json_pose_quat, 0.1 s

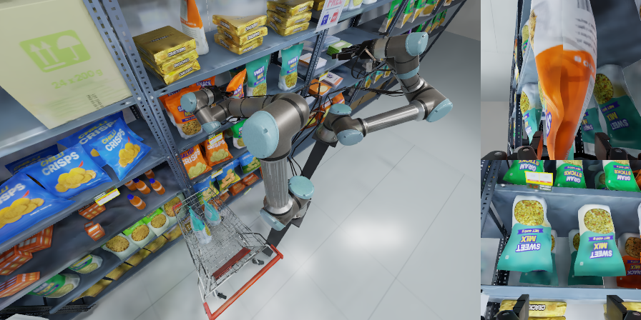R 131 -283 393, 87 -25 -42, 28 96 -1, 79. L 557 49 224, 1 -94 -34, 100 -2 8, 57. Camera 5 788 844, 32 -50 -81, -84 -54 0
{"right": {"position": [0.131, -0.283, 0.393], "rotation": [0.531, 0.117, 0.836, -0.078], "gripper": 0.079}, "left": {"position": [0.557, 0.049, 0.224], "rotation": [0.424, 0.600, 0.559, -0.385], "gripper": 0.057}}

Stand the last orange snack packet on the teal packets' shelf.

{"right": {"gripper": 0.080}, "left": {"position": [0.555, 0.114, 0.245], "rotation": [0.421, 0.602, 0.565, -0.377], "gripper": 0.056}}
